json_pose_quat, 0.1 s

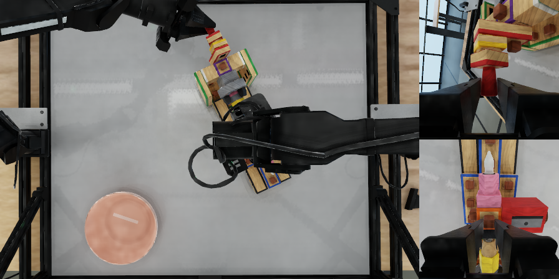R -7 -111 142, -2 0 -100, -42 91 1, 13. L 240 -3 145, -14 -89 -43, -21 46 -87, 18. Camera -5 -6 716, 1 1 -100, -1 -100 -1
{"right": {"position": [-0.007, -0.111, 0.142], "rotation": [0.011, 0.215, -0.977, -0.001], "gripper": 0.013}, "left": {"position": [0.240, -0.003, 0.145], "rotation": [0.116, 0.051, -0.845, 0.519], "gripper": 0.018}}

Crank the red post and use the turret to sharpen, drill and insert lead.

{"right": {"position": [-0.006, -0.110, 0.142], "rotation": [-0.001, 0.214, -0.977, -0.003], "gripper": 0.000}, "left": {"position": [0.234, 0.009, 0.143], "rotation": [0.117, 0.047, -0.845, 0.520], "gripper": 0.000}}
